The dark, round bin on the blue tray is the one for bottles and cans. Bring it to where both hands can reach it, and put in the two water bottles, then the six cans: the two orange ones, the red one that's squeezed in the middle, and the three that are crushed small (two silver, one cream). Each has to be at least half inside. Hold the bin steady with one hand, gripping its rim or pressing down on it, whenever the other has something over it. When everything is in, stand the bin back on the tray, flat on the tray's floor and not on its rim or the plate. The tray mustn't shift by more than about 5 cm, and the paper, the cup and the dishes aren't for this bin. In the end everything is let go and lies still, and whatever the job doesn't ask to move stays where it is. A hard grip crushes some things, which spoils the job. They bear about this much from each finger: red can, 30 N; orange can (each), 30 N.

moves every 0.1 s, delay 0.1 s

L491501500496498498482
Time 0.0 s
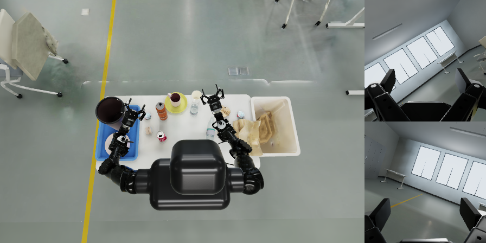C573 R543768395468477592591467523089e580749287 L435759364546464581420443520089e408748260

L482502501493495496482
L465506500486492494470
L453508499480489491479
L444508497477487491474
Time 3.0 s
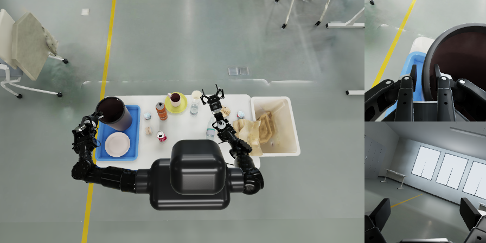C573 R543768395468477592591467523089e580749287 L360786354487568572404510473022e390722257

L500500501500500500485
L500500501500500500485
L500500500500500500485
hold
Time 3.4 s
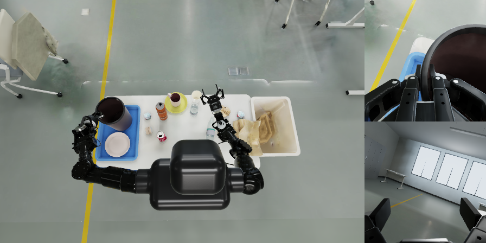C573 R543768395468477592591467523089e580749287 L360786355487568572404510473015e390721256

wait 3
L500486500
L499473500
L507456503501505501490
L517449503501510501490
L537450506501518500490
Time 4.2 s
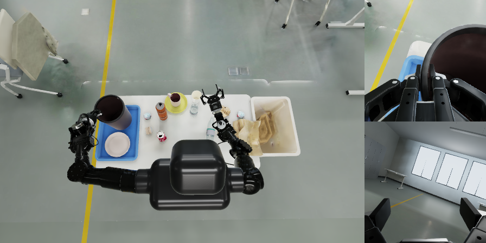C573 R543768395468477592591467523089e580749287 L364775355491568573403511478015e389715255

L548455507500523501490e497468500
L558462508501523501490e498473503
L559460509502522501490
L563465503502522500490
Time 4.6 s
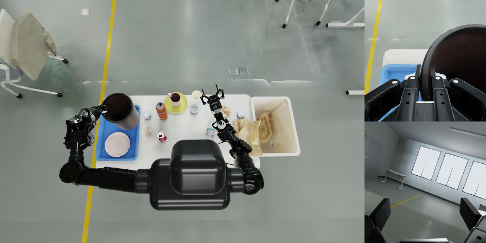C573 R543768395468477592591467523089e580749287 L385760357513568572401511508015e387705254

L564469499501522500490
L565473494501523500490
L565474492502522500490e501489507
R495504502494497498483 L567481489501521500490e502490508
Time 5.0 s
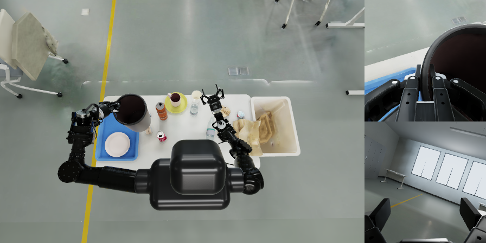C573 R543768395468477592591467523089e581749287 L411750356535568564409511539015e388702256

R490508504488494496483 L567481489502520500490
R487509502482492494473 L569484489502519500490
R486510500477491492483 L571490488501517499490
R485505495475490491490e534478507 L571487493503515499490
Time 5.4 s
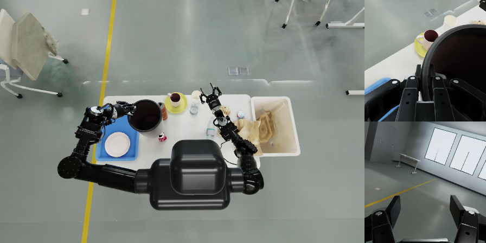C573 R537773396459500591586467539062e588747286 L438747350551569552422512562015e389699261

R487502492475491490500e527473513 L572487495503514499490
R488497487476491490500 L573492496502511500490
R488495483475492490500 L573494497502508500490
R488495479475493490500 L572504493502506500490
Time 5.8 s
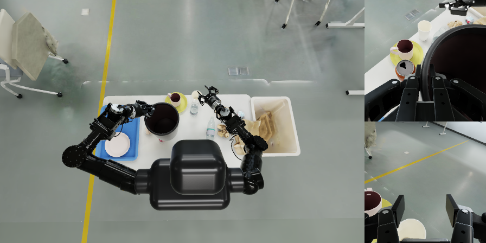C573 R532777391451540577576476561057e597738291 L465745348558568544432511573015e393697273

R488493477476494490500 L570515488501503499490
R490494479481495492500 L556534485e522510532
R491493483486497493500 L543548485e521513527
R492499481485498493500e499446524 L524557491
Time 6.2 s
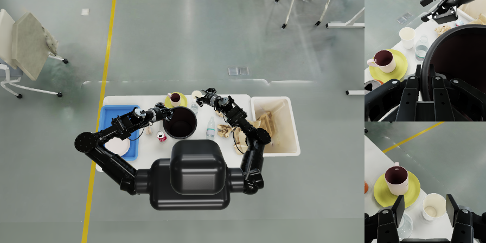C573 R527777381453569555568489572057e596726299 L489755345560567543434511574015e401701286

R497495485486498492500 L517562493
R498498490488499492500 L507563493
R494508487488499493500 L506553494
R491519494493498496500 L503539497
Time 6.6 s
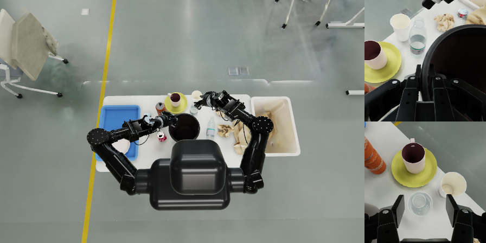C573 R526780372460584536566499575057e592708307 L494778343560567544435510575015e406711291

R491524504e479500507 L502529497
R495519502e488502504 L502514499
R496505500 L501505498
R498498501 L501502498
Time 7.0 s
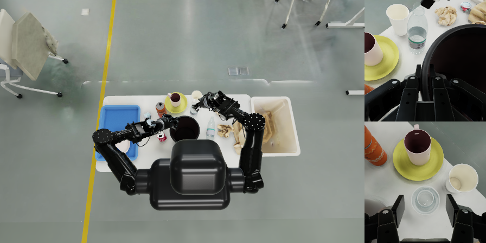C573 R524788371462587532565501576057e585706310 L495787343560567543435510575015e408717292

R499498501 L500502498
R499498501 L500502498
L500502499
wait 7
R498511501
R497522502
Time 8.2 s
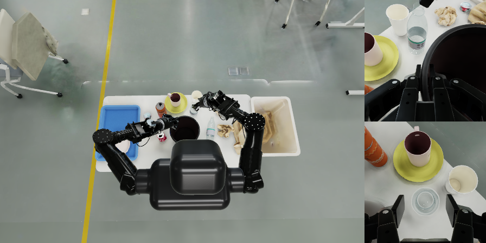C573 R523787372461586533565500576057e585706310 L495787343560567543435510575015e408717292

R498528499
R498526499
R499516499500500500460e491503501
R500508497500500500460e496498501
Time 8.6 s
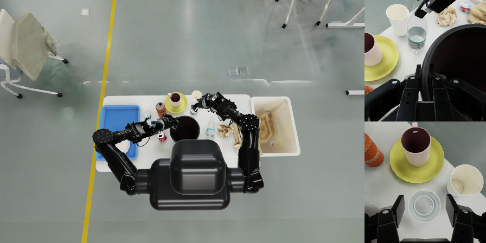C573 R522796373461586533565501576051e581711310 L495787343560567543435511575015e408717292

R500500500500500499460
R500500500500500499473
R501501500500500499473
R501501499500500500473
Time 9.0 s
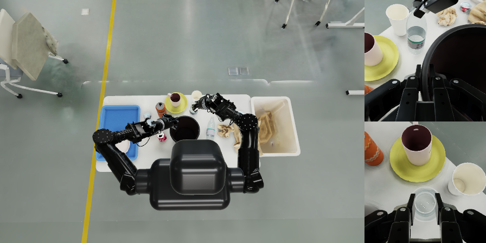C573 R522797373461586533565501576028e580710310 L495787343560567543435511575015e408717292

hold
hold
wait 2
R500486500
R500472500
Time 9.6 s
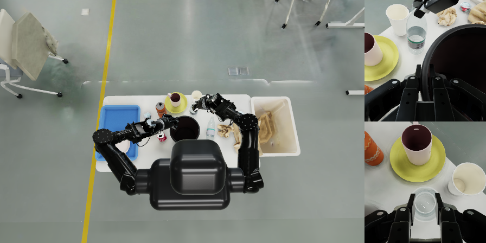C573 R522796372461586532565501576028e581709310 L495787343560567543435511575015e408717292

R498449500502497499490
R498435496503494498490
R496426493505493499490e512444494
R496425491505493499490e510442490
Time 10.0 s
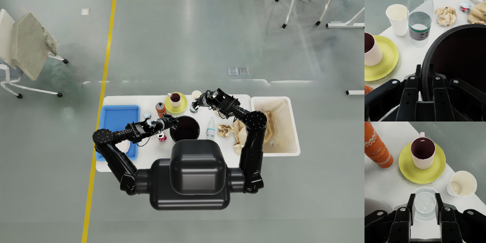C573 R521777369461587531561499579028e585697310 L495787343560567543435511575015e408717292

R495424487506492498490
R493426482506492498490
R491430475505492499490
R490430471506492499490
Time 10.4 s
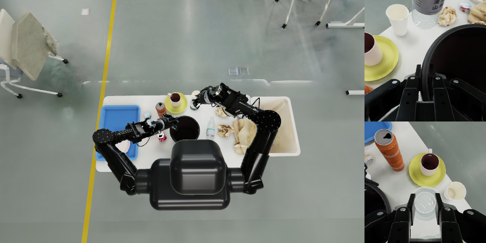C573 R519750362460586532552493585028e588675303 L495787343560567543435511575015e408717292

R486439461504492500490
R483446453502491501490
R480461443498491501490
R478472438496492500490e489465463
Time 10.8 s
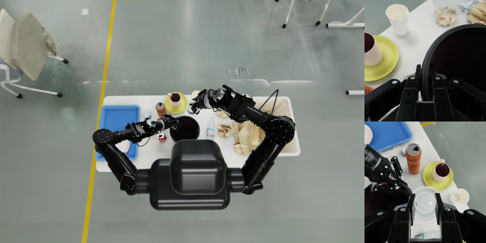C573 R513728345456585529543492590028e587656291 L495787343560567543435511575015e408717292

R477489440494492500490e485474472
R476499445494493500490
R482514461495495499490
R485521474496496499490
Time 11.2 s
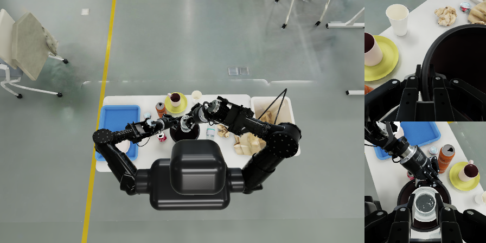C573 R505725322453587517534501594028e583647281 L495787343560567543435511575015e408717292

R493534488497498499490
R498543496e485506514
R501558498e483514523
R500566496498499499490
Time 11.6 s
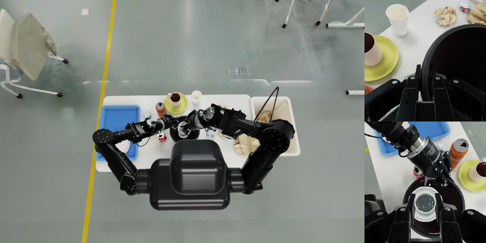C573 R502738319452587514533502594028e578649286 L495787343560567543435511575015e408717292

R502574494496500499490
R502575495496501500490
R503576496494501500490e489552540
R503575497493502500490e493559537
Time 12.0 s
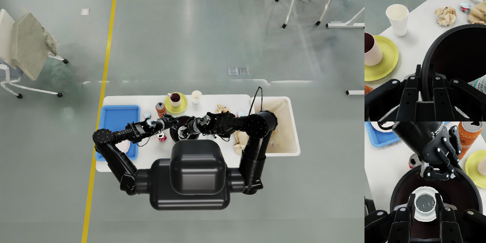C573 R502766319452587513533505594028e571662299 L495787343560567543435511575015e408717292

R502564499494502501490
R502553497496501501490
R501538498
R501529497498500500490
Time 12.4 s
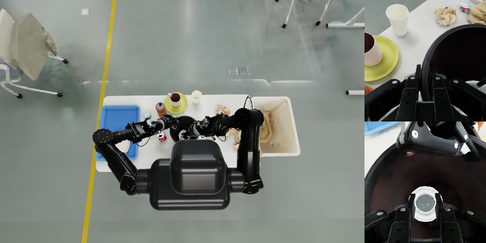C573 R503789320452587509536510593028e569680309 L495787343560567543435511575015e408717292

R500515499499499500518e504517504
R499506498499499500518e505509502
R499500500499501500516
hold
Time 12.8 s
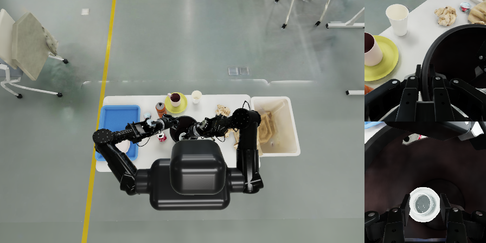C573 R504795319452587507535512593043e569686311 L495787343560567543435511575015e408717292

hold
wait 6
R500487500
R500473500
R502457501501500501518
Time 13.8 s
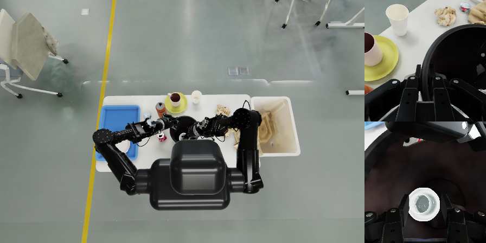C573 R504792319452588507536512593045e570684310 L495787343560567543435511575015e408717292

R506449500501500501518
R522461500501506506529
R537475500501512510520e560492483
R557496496501522512516e574510480
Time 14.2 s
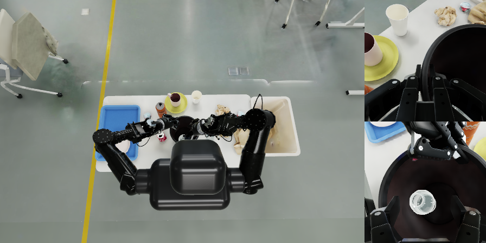C573 R509776319448585511539513591074e581674305 L495787343561567543435511575015e408717292

R565508495502529515506
R564524490501532512500
R558531491502533510500
R545539489502531507500
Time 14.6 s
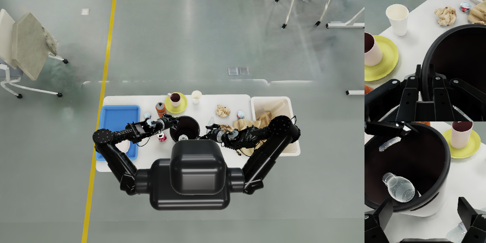C573 R533780319443573538568517571084e605683298 L495787343561567543435511575015e408717292

R536543489501530505500
R521536487500521504500
R511526488500514503500
R504515493500509502500
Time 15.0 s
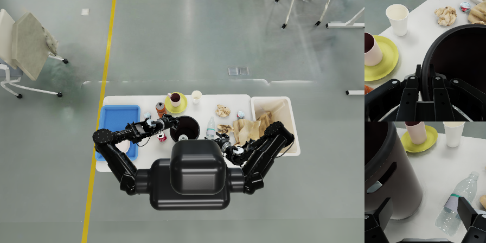C573 R546793317456567560588520543084e610703296 L495787343561567543435511575015e408717292

R502511494499506501500e523524473
R503507497501504500500e537528453
R516512493499507498500e536532440
R515515490498508498500e523534440
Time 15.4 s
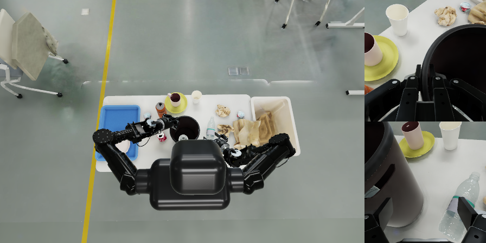C573 R545795318457564564590522538084e618715284 L495787343561567543435511575015e408717292

R511516488497507499500e512530449
R511522484497510500500e502536443
R508520490500512501500
R510535481498520502500
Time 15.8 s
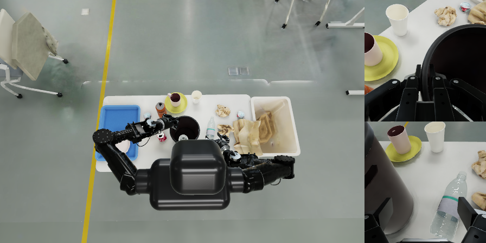C573 R549798319466562571594520528084e622729261 L495787343561567543435511575015e408717292

R510540483500526503500
R506552479498529503500
R502551488500529502500
R495543496500517503500
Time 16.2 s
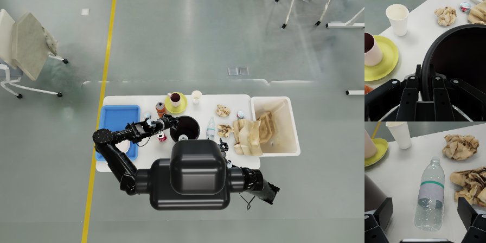C573 R556813317493559580598518495084e607748234 L495787343561567543435511575015e408717292

R491536502499505503500
R497518507e481507497
R497504505e486503493
R495501497
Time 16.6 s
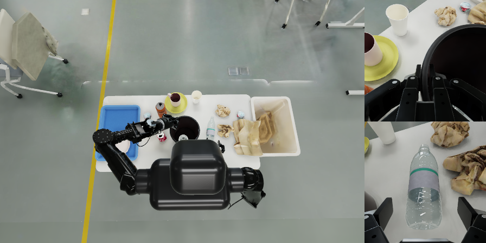C573 R555825318500559581597520485084e593754229 L495787343561567543435511575015e408717292

R497501498
R498500499
R498500499
R498500499
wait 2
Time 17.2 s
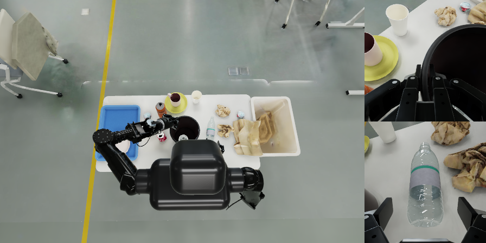C573 R554825317500559581597521485084e592755228 L495787343561567543435511575015e408717292

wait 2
R498508502499500500500
R497516503498500500500
R496522506
R495524508e480509508
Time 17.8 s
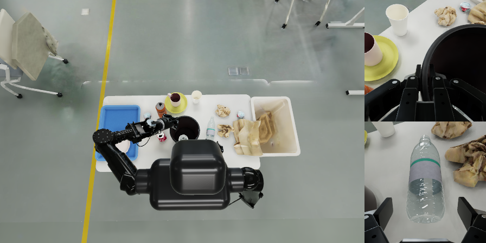C573 R553830317499561579597520485084e590756229 L495787343561567543435511575015e408717292

R496521507501501500500e481508507
R495516505
R497508504501500500460
R499502503501500500460
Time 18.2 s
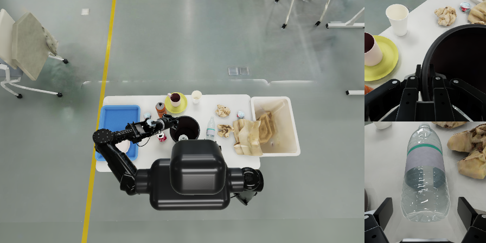C573 R552838319500560580597520485078e584759232 L495787343561567543435511575015e408717292

R500500502501500500460
R500500501501500500460
R500500501500500500460
R501500501500500500460
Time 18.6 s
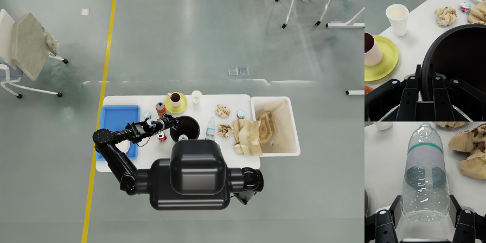C573 R552838319500559580597521485061e584759233 L495787343561567543435511575015e408717292

hold
hold
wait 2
R500487501
R500473501500499500490
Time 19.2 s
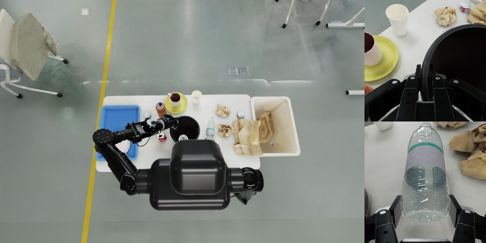C573 R552837319500560580597521485061e585758233 L495787343561567543435511575015e408717292

R499459510503488496490
R499453519505478493490
R500452526506472489490
R498454530507470486490e539484520
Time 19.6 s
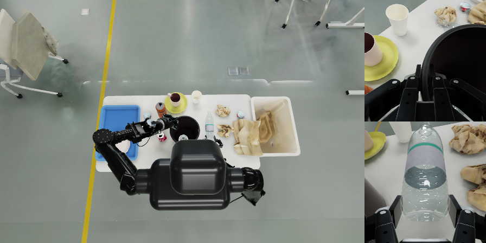C573 R550821324486557581599515506061e595754233 L495787343561567543435511575015e408717292

R496456531508471483490e534484526
R495458529509473483490
R493456528510473481490
R494456527510474479490
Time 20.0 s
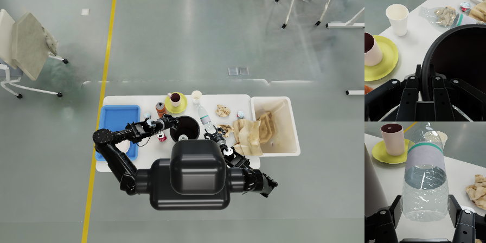C573 R547805335466554577589491545061e609748244 L495787343561567543435511575015e408717292

R492454524511475479490
R492453523512477479490
R491454519513478478490
R490453517514478478490
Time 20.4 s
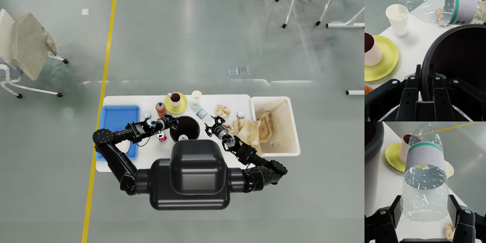C573 R543788343457556571561460569061e618738260 L495787343561567543435511575015e408717292

R489454513515478479490
R489455511516478479490
R488458507516478478490e507460530
R488457507516479479490e504459527
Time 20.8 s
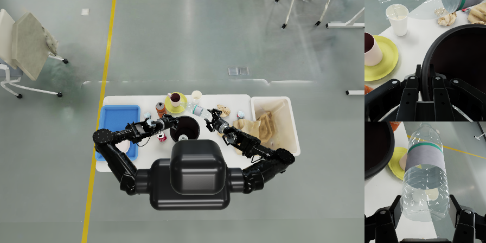C573 R538772347451556567521433572061e621725273 L495787343561567543435511575015e408717292

R489456506517479479490
R489458503518479480490
R488460500517478481490
R489462499517478480490
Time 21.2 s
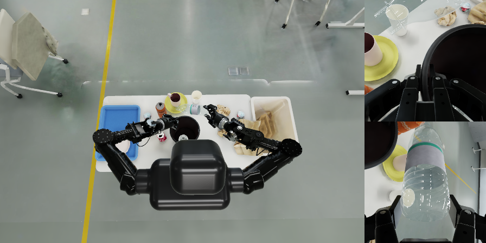C573 R534757348447557564479419554061e622711281 L495787343561567543435511575015e408717292

R489463499518479481490
R489466497518479481490
R489469496518479481490
R489470496518478482490e497470502
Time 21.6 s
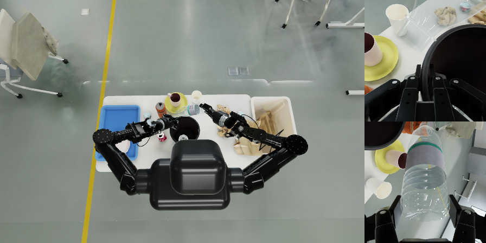C573 R529744346444557560443421522061e622700284 L495787343561567543435511575015e408717292

R489474494518478482490e497470501
R489472496519478483490
R487479493517477483490
R488485491516478482490
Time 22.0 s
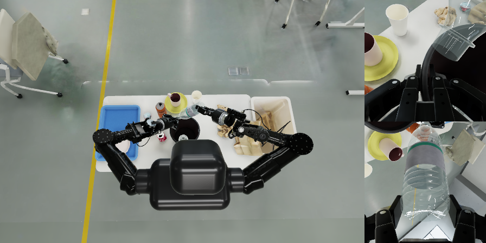C573 R524734343439557555424438481061e620690285 L495787343561567543435511575015e408717292

R486488489516477483490
R484490487516476483490e492481505
R482493485514475484490e490481506
R480491484515474484490
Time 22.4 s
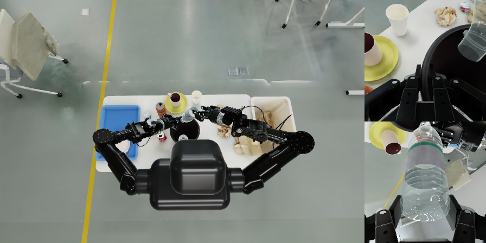C573 R519731339437562547425465444061e618685286 L495787343561567543435511575015e408717292

R480497482514474484490
R479502480513474485490
R483503483510479488490
R487503486507485491490
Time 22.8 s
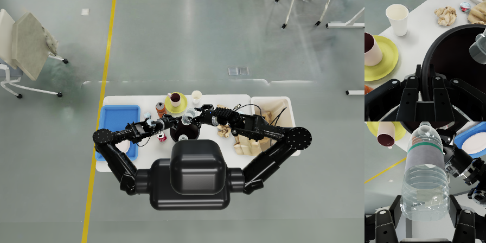C573 R512730332436567537445494416061e613681290 L495787343561567543435511575015e408717292

R492501492504492496490
R496500497501497499490
hold
hold
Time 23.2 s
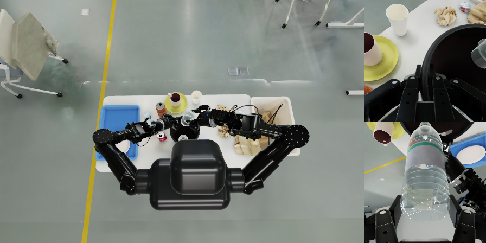C573 R510730329436569534454501411061e611681292 L495787343561567543435511575015e408717292

R499500498
R499500498
hold
R498514499
R496528499501501501490
R496546496
R495554494500501501490
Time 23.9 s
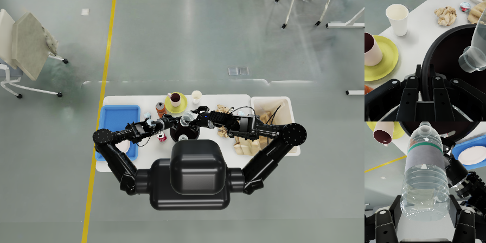C573 R509737330436568536453502412061e610684294 L495787343561567543435511575015e408717292

R495558494499502501490
R495558493499502501490
R493557494499502500490
R492558495498503500490
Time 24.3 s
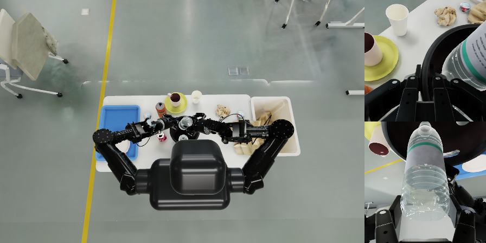C573 R507759329436566539451504413061e607696299 L495787343561567543435511575015e408717292

R489556495498503499490
R488556495498504498490
R487544496498503497490
R487535496496502496490
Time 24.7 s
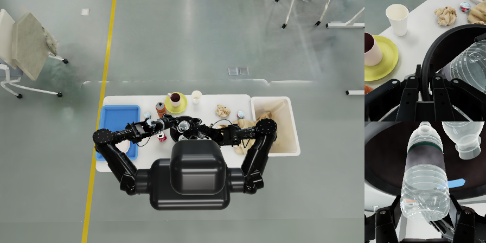C573 R503780329440568542446504416061e599710304 L495787343561567543435511575015e408717292

R490523499497501497490e485519502
R493518499497501497490e489516501
R494516499497501497490
R493515500497501497490
